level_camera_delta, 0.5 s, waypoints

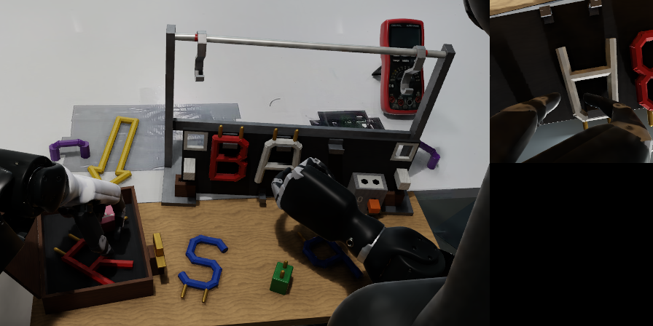R 142 612 614, -8 25 97, -98 -17 -4, 23, tips -6 89 168, -6 137 177, -16 96 119, -34 97 119, -51 98 109. L -111 672 506, 24 94 -23, 19 19 96, 23, tips -14 95 169, -15 144 176, 1 103 122, 22 107 121, 38 110 118. Camera 719, 7 70 71, 99 -10 0

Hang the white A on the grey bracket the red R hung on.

R500506529499500500505t500501500i500500500 L500500500500500500506t500501500i500499500
